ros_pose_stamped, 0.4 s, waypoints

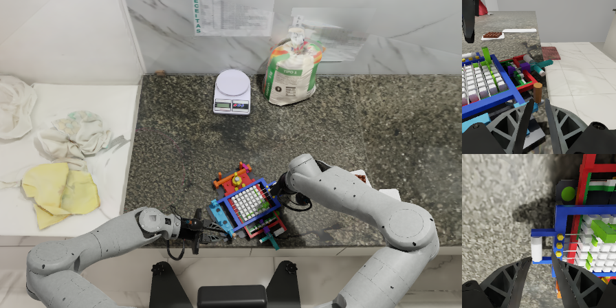R 481 -194 87, 24 13 -96, -47 88 0, 28. L 325 8 69, -3 -92 -39, -100 4 0, 19. Camera 8 12 1236, 47 -2 -88, -2 -100 2
right_pose: {position: {x: 0.4808, y: -0.1941, z: 0.0870}, orientation: {x: -0.241, y: 0.961, z: 0.032, w: 0.133}}
right_gripper: {position: 0.0283}
left_pose: {position: {x: 0.3253, y: 0.0079, z: 0.0687}, orientation: {x: 0.579, y: -0.598, z: 0.384, w: 0.400}}
left_gripper: {position: 0.0186}

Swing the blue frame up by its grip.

right_pose: {position: {x: 0.4925, y: -0.1952, z: 0.0879}, orientation: {x: -0.242, y: 0.961, z: 0.032, w: 0.133}}
right_gripper: {position: 0.0286}
left_pose: {position: {x: 0.3253, y: 0.0082, z: 0.0692}, orientation: {x: 0.578, y: -0.598, z: 0.384, w: 0.401}}
left_gripper: {position: 0.0189}
